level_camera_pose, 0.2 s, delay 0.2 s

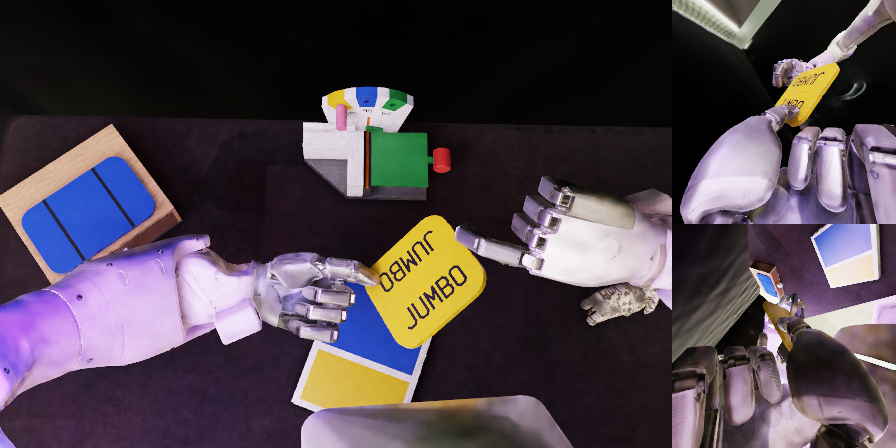R 147 688 223, -67 62 40, 61 77 -17, 27, tips -55 -77 196, -50 -109 196, -28 -77 100, -9 -79 93, 10 -87 83. L 50 760 198, 77 -61 -19, 58 79 -17, 5, tips -42 89 190, -43 101 191, -23 75 103, -3 77 97, 16 85 87. Camera 1050, 0 95 33, 100 0 0
R537672306433562540561577483027t500500500i500500500m500500500r500500500l500500500 L513690300577439481558579483005t500500500i500500500m500500500r500500500l500500500

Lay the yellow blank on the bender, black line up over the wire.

R531677308431561539561578487026 L512690299577439481558579483000
